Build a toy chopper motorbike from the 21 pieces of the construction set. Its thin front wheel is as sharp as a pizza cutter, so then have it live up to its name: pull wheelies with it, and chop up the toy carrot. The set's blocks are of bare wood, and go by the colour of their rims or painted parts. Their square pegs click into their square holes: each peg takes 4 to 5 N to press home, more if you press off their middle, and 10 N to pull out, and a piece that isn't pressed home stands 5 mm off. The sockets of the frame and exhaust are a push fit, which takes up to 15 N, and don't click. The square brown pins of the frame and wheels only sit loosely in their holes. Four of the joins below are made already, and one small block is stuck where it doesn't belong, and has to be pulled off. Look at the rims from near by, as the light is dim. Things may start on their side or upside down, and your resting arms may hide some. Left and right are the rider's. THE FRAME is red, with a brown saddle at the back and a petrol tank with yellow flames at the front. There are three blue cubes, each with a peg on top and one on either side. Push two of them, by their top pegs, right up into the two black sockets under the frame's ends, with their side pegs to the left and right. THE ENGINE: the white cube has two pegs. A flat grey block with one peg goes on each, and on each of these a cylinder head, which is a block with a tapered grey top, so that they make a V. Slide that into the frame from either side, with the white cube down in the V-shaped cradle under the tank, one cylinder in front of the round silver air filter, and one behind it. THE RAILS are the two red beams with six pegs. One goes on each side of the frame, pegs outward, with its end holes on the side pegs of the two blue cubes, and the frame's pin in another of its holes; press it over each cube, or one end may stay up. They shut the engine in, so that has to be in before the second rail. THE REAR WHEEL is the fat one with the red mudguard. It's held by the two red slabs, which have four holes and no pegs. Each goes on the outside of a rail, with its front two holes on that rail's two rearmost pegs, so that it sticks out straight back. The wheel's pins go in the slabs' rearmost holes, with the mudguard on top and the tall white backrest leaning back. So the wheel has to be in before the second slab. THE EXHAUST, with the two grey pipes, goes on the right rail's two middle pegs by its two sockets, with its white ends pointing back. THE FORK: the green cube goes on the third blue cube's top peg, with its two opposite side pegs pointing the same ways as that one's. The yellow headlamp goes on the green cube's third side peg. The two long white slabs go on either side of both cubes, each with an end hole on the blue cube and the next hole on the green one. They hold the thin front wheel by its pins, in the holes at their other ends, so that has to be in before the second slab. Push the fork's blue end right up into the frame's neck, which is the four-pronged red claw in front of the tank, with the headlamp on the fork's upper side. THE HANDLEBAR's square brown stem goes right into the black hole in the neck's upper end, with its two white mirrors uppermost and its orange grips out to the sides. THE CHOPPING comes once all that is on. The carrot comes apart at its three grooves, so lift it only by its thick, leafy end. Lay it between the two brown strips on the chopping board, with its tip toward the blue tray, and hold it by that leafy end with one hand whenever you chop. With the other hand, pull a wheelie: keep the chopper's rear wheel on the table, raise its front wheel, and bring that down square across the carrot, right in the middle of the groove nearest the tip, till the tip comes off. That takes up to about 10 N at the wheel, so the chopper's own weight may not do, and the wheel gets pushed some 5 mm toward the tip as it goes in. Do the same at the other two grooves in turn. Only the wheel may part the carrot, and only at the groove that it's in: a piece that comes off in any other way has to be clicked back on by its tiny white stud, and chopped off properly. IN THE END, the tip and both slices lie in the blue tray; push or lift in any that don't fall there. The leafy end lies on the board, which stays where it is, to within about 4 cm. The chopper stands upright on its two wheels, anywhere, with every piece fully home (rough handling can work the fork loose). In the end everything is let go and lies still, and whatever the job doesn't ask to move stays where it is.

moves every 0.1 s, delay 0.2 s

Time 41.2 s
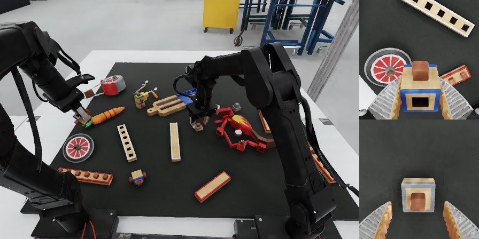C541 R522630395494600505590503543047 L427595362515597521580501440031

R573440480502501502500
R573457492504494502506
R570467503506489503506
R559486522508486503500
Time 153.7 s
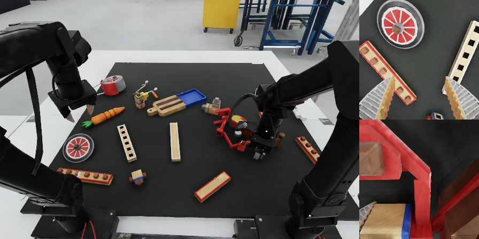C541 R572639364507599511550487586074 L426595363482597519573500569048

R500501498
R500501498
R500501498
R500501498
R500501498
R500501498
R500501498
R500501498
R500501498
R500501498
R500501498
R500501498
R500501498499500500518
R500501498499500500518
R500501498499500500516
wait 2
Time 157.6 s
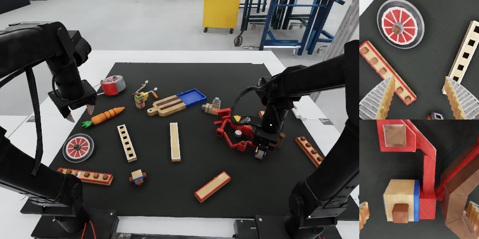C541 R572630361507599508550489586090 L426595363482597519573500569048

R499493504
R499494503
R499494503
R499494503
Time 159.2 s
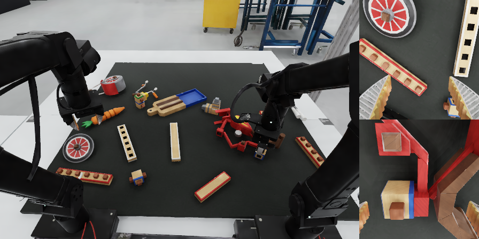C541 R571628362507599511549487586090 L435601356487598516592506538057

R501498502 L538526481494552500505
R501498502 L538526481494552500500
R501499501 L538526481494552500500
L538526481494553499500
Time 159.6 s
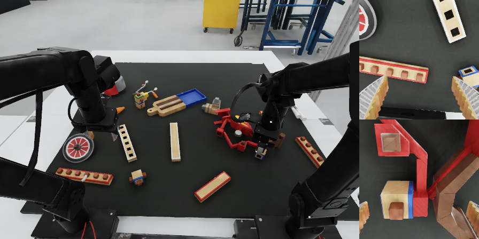C541 R571628363507599511549487586090 L446609349493599512599508487063

L538527480494552499500
L538529479493552500500
L537529479493550500500
L535528480493548499500
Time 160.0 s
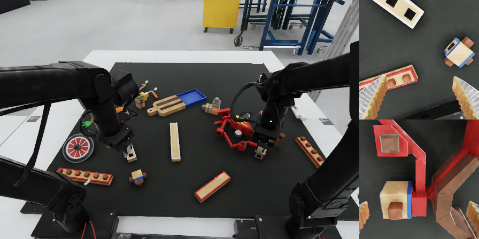C541 R571627363507599512549487586090 L456614342498600509583507444063

L527523484495538499500
L521519487496530499500
L513513492497519499500
L507510494497511499500
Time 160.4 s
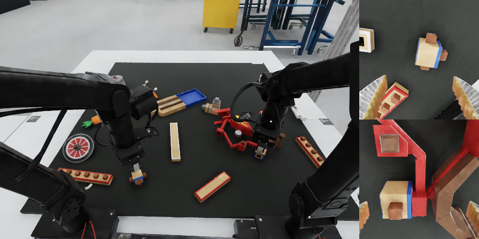C541 R571627363507599512549487586090 L465621336500600504548503412063

L503508495497506500500
L502508494497504500500
L501508494497504500500
L501508494497503500500
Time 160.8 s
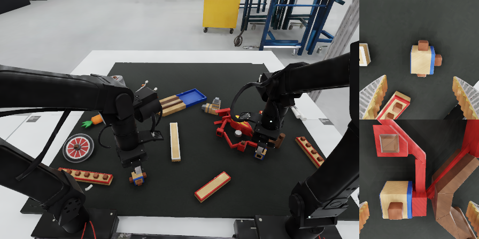C541 R571627363507599512549487586090 L467622336501600504542503409063

L501508494497503501500
L501507494497503501500
L501507494497503501500
L501507494497503501500
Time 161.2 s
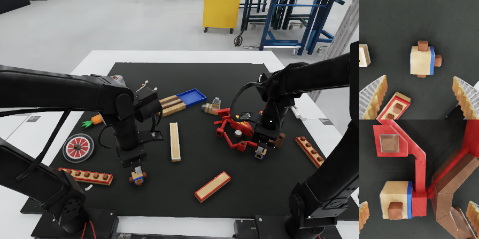C541 R571627363507599512549487586090 L467622336501600504542503409063

L501507494497503501500
L501507494497503501500
L500506494498502500500
L500504496
L500502498
hold
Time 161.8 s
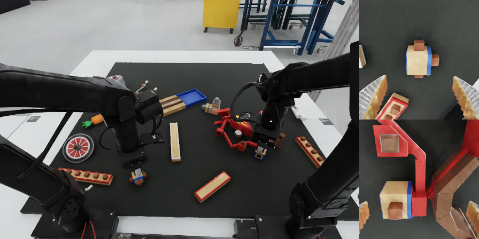C541 R571627363507599512549487586090 L467624335500600501540501408063

hold
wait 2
L501503499
L501506499
L500513499
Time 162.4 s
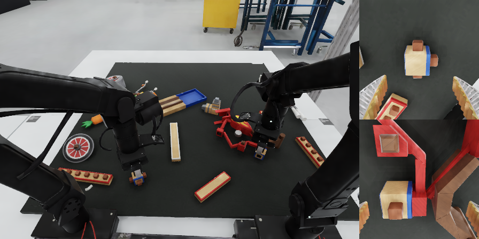C541 R571627363507599512549487586090 L467624335500600501540501408063

L500520500
L501524501
L503524502
L504516504
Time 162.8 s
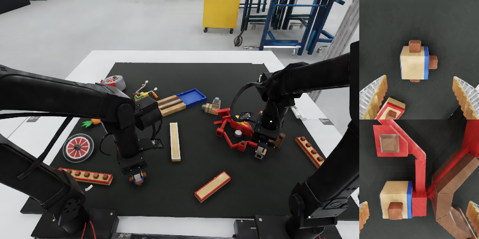C541 R571627363507599512549487586090 L466629334500600500540500408063

L505513504
L505512504
L503513503
L502512502
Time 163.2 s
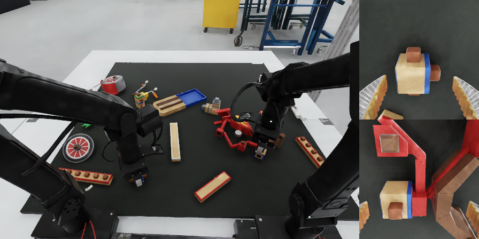C541 R571627363507599512549487586090 L466634334500600501540501408063

L502510502
L502509502
L502508502
L502507501
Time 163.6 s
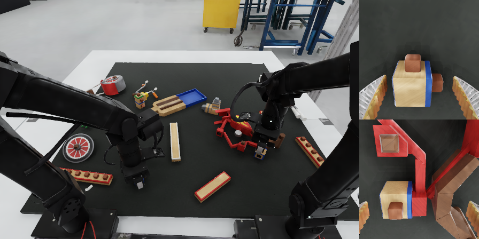C541 R571627363507599512549487586090 L466638334501600501539501408063

L501507501
L500505501
L500503500
hold
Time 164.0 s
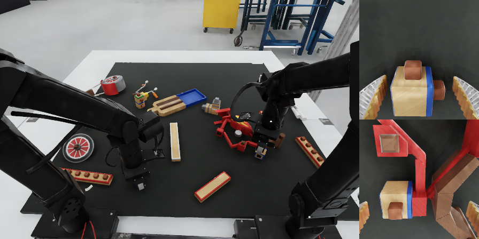C541 R571627363507599512549487586090 L467640334501600502539501408063

hold
hold
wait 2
L500501500499500501460
L500501500499500501460
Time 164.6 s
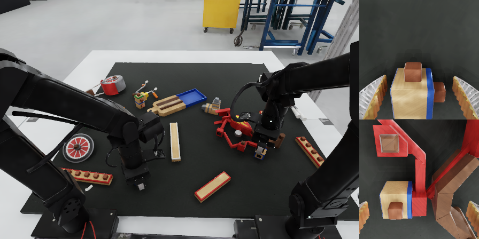C541 R571627363507599512549487586090 L467640334501600502539501408063

L500500500500500500460
L500500501500500500460
L500500501500500500460
L500500501500500500460
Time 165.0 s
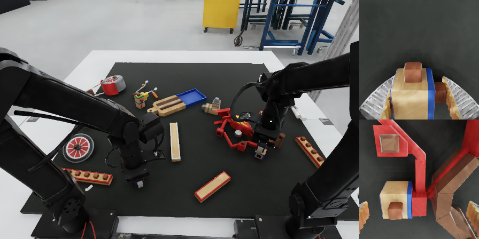C541 R571627363507599512549487586090 L467640334501600501539501408042

L501496501
L501493501
L501481503499498499490
L502470504499497499490
L506460513496488495490
L509456521494480492490
L508461528488470489490
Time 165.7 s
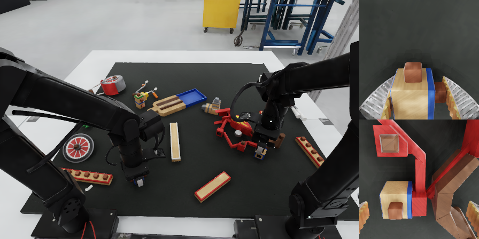C541 R571627363507599512549487586090 L468637335501600500540500408042

L509466530484465487490
L511471530480462486490
L514472530479461485490
L517470531478460484490
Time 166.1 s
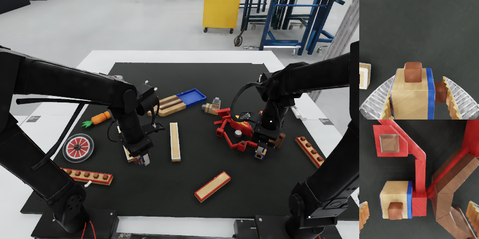C541 R571627363507599512549487586090 L472625348516598493567484427042

L518469532477460483490
R494495502501503500500 L518468533475459483490
R488490505503506501500 L518467533474460482490
R472478510507513502491 L519466534472460482490
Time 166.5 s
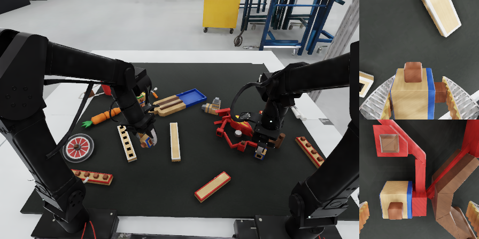C541 R571627363507599512550487586090 L477618361536592486584462462042

R460465516512519504491 L519465535471460481490
R449455522516526506489 L520465536469461481490
R446452523517532509493 L519464537468462480490
R444454523517536512490 L519463539466464479490
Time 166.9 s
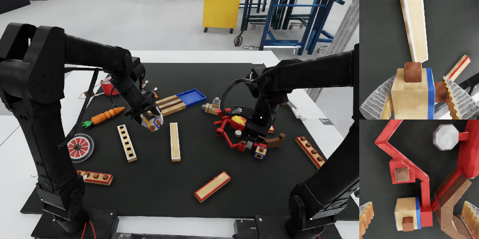C541 R559620367504598521559481579079 L482611375557581484582443506042

R444456523516538515493 L519461541465464478490
R444459524515538519490 L518461540466467478490
R443463526514539522493 L517462539466470478490
R440469528512538525492 L514467533473476481490
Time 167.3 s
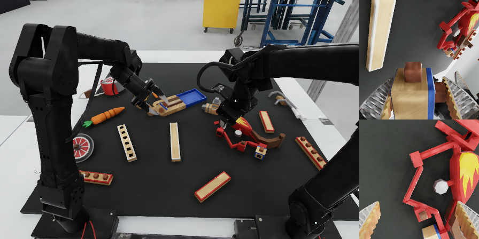C541 R540606372499593535578479558068 L487605387573566485565438543042

R437472530512538528495 L510472529479482484490
R433472533511537532500 L505478519487488488490
R430471537512536536500 L503482515493493492490
R430472538510534539500 L500486511497496494490
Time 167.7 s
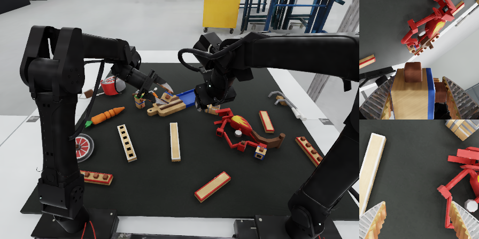C541 R519596377489587547597498525058 L491598395585551488542446573042

R431474537509531540500 L499488509499497495490
R445479532507525533500 L498489509500498496490
R456483527506520527500 L498490508500498496490
R472487522505514518500 L498490508500498497490
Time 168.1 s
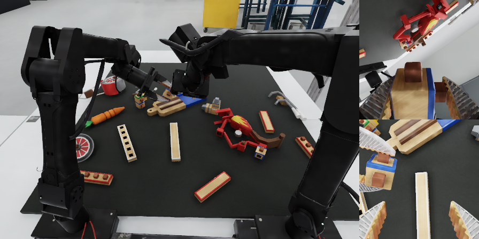C541 R502590383478580556597526501058 L492597396587549488540447575042

R482490518505509512500 L498490508500498497490
R487492516505506507500 L498490508500498497490
R489493515505504504500 L497490508500498497490
R490494514506503503500 L498490508501498497490
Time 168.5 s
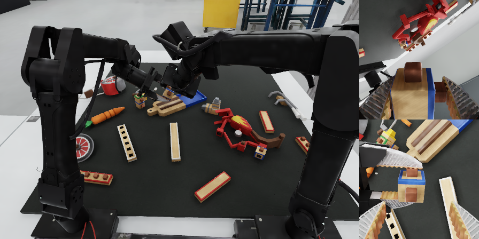C541 R495588386473576559590541489058 L492597396587548488540447575042

R490495514506502503500 L498492506500498497490
R490496513505502502500 L498494505
R491497513505502502500 L498494505
R491497512505502502500 L498495505
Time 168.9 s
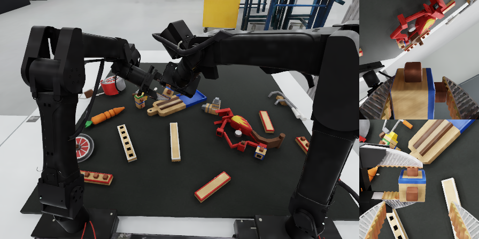C541 R495587387472575560590542489058 L492596397587548489538447576042

R491497512505502502500 L498495505
R491497512505502502500 L498495505
R491497512505502502500 L498495505
R491497512505502502500 L498495505
R492498511504501501500 L498495504
R494497508503501501500 L500496503
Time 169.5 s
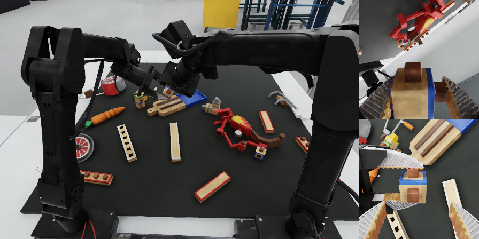C541 R494588388472574562590543489058 L491596397588547489537447576042

R496495505 L501498502
R498495503 L501498501
R498496502
R498497502
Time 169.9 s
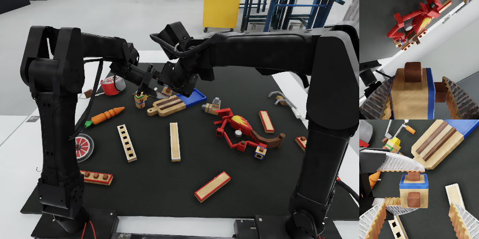C541 R493588389473573563589544489058 L491595397588546490536446576042

R498497502
R498497502
R498498501
R498498501
R498498501
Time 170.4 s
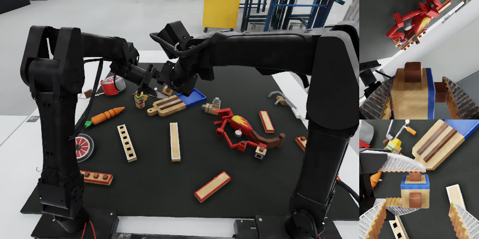C541 R493587389473572563589544489058 L491595398588546490536446576042

R498498501
R496503507
R494509512
R492514516
R493515517
R494510514
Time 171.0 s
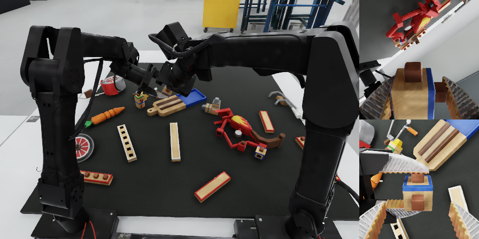C541 R491590391473573563589544489058 L491595398588546490536446576042

R496505514
R497503513
R498503513
R500504512
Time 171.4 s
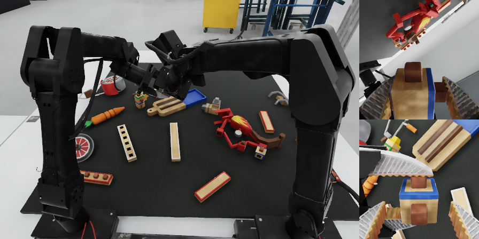C541 R489594394473572563589544489058 L491595398588546490536446576042

R500505511
R500506511
R499507511
R500506509
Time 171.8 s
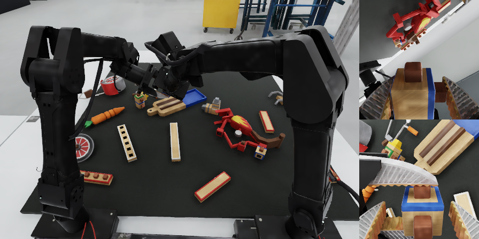C541 R488595396473572564589544488058 L491595398588546490536446576042

R500505506
R501504504499497499500
R501503504499497499500
R501503504499497499500
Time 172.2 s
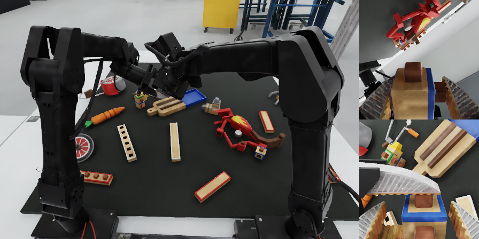C541 R488595397473571565589545488058 L491595398588546490536446576042

R501504503
R501504503
R501504503
R501504503
R501504503
R501504503
R501503502
hold
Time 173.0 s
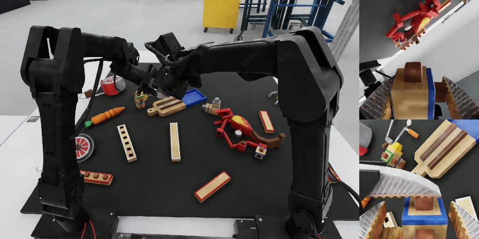C541 R488596398473571565589544488058 L491595398588546490536446576042

hold
hold
R499500499500499500460
R499500499500500500460
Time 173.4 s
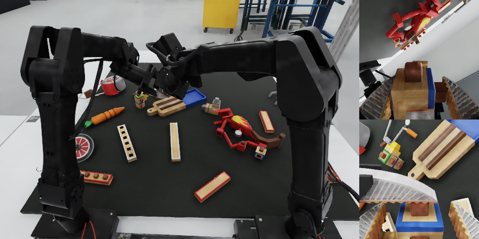C541 R489597399473572564589543489058 L491595398588546490536446576042

R500499499500500500462
R499499499500500501471
R499499499500500501470
R499499499500500501470
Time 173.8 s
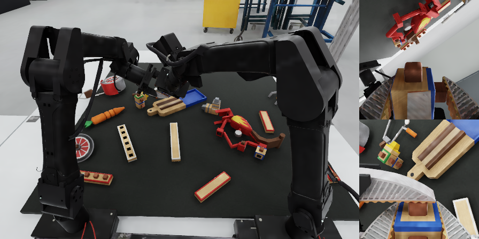C541 R489597399473572564590543489031 L491595398588546490536446576042

hold
R499499499
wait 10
L500500500500500500518
L500500500500500500518
L500500500500500500517
R502501499
R503502499
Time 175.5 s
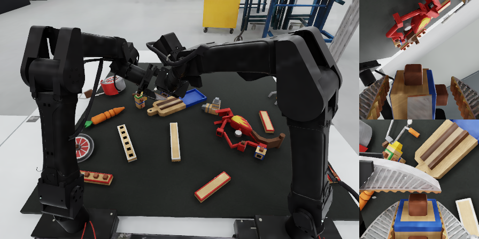C541 R488596399471571564589545490031 L491595398588546490536446576059

R504502499
R504502499 L495498500
R504502499 L491496501
R503502499 L484492501
R503502499 L480492501
R504502499 L479495500
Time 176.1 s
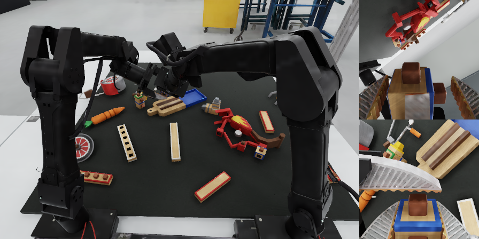C541 R488596399471571564589545490031 L490593399588546491536445575059

R504502499 L486502497496501501500
R504502498 L489504496496501500500
R504503498 L490505496496501500500
R504503498 L488504497496500500500
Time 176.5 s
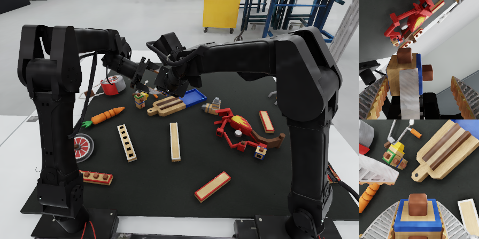C541 R487596399471571564589545490031 L485589399588546492536444574059

R504503498 L487502499497500500500
R504503498 L488502498496500500500
R504503499 L489503498496501500500
R504503499 L491504497496501500500
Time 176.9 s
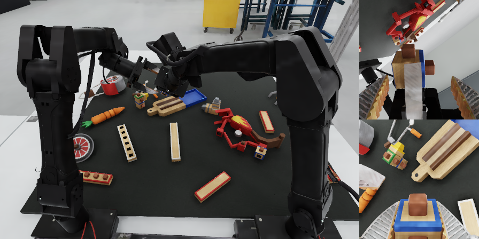C541 R487596399471571564589545490031 L482588400588546492536444574059

R504502498 L493506497496500500500
R504503498 L495506497496500500500
R504503498 L496506497496500500500
R504503498 L496507497496500500500
